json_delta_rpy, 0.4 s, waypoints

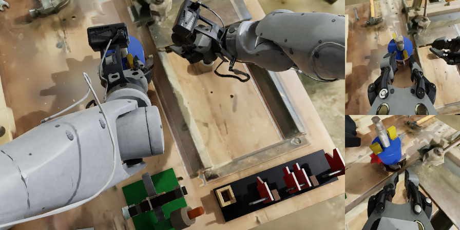R 604 -81 126, 49 71 -50, 82 -57 0, 15. L 563 40 178, 81 -10 -58, -13 -99 0, 30. Camera 223 42 798, 30 -9 -95, -29 -96 0

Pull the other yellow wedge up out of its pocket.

{"right": {"position": {"x": 0.0, "y": 0.1, "z": 0.1}, "rotation": {"roll": 0.0, "pitch": 0.0, "yaw": 0.1}, "grip": 0.14}, "left": {"position": {"x": -12.8, "y": -20.1, "z": -8.9}, "rotation": {"roll": 0.0, "pitch": -0.1, "yaw": 15.5}}}
